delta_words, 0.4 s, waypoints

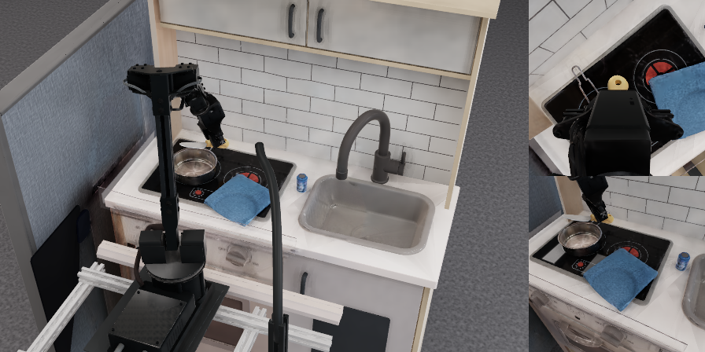R -101 858 1201, 25 95 20, 53 5 -85, 18. Camera 930, 0 62 78, 100 0 0

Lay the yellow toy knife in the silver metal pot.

R left 37 down 35 near 11 tipnear 1 tipleft 2 close 13
